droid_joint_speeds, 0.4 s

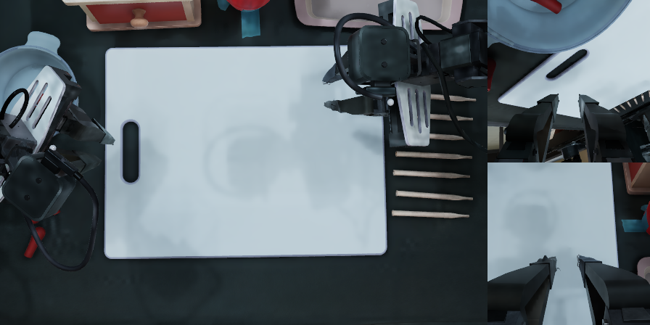R joints 0 -16 57 3 6 -4, -7 -122 91, -3 67 -74, 100 3 -1, 16. L joints -12 -16 57 -2 10 32, -67 151 77, -16 -59 -79, 77 -58 28, 23. Camera -129 -5 714, 7 -2 -100, -2 -100 2

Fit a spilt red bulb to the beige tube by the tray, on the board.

[-0.18, -0.67, -0.10, 0.02, 1.44, -0.12, 0.74, -0.71, -0.12, -0.26, 0.06, 1.09, 1.03, 0.64]
